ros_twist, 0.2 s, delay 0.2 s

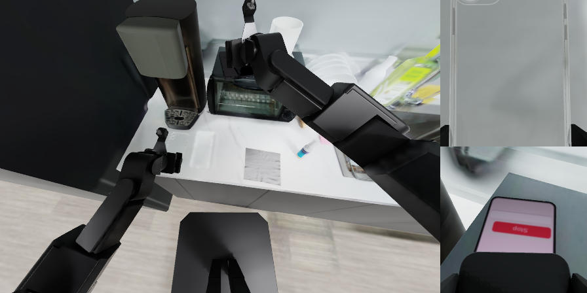R 717 -31 262, 84 26 -47, 29 -96 -2, 71. L 435 213 33, 49 -7 -87, -14 -99 0, 75. Base. Camera 217 26 510, 50 0 -87, 0 -100 0

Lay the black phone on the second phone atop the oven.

right_twist: {linear: {x: 0.115, y: -0.004, z: -0.104}, angular: {x: -0.11, y: 0.14, z: -0.28}}
right_gripper: {position: 0.056}
left_twist: {linear: {x: -0.002, y: 0.003, z: -0.013}, angular: {x: 0.01, y: 0.03, z: 0.01}}
left_gripper: {position: 0.060}
cmd_vel: {linear: {x: 0.000, y: 0.000}, angular: {z: 0.01}}
